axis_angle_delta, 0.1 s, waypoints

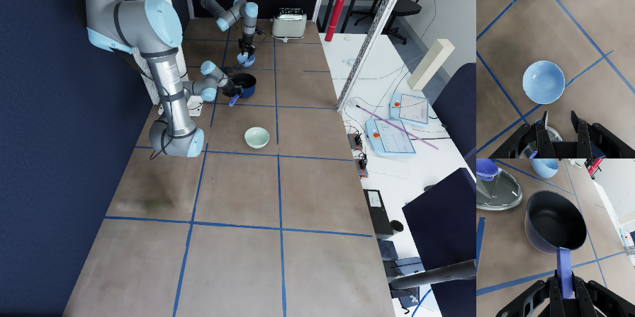R 356 -6 67, 52 28 -81, 85 -18 49, 28. L 381 364 122, -9 8 -99, 77 -63 -13, 54. Camera 427 -1131 987, -4 58 -82, 100 6 -1

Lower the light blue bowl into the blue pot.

right position: 0.0 0.0 0.0; rotation: -0.97 -0.18 -0.18 0.3; gripper: 0.0
left position: 5.9 3.6 0.3; rotation: 0.55 0.81 0.20 1.9; gripper: 4.4
